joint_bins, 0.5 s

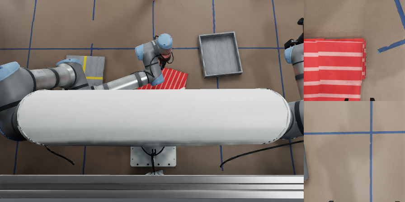R joints 89 -92 104 -103 136 1, 456 -765 250, -6 2 -100, -2 -100 -2, 89. L joints -29 -153 -63 -96 -110 -139, 468 -67 56, 0 -1 -100, 93 -36 0, 35. Camera -155 -6 1602, 25 1 -97, -1 -100 -1

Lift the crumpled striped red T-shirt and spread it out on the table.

128 128 128 128 128 128 255 128 128 131 125 128 128 102
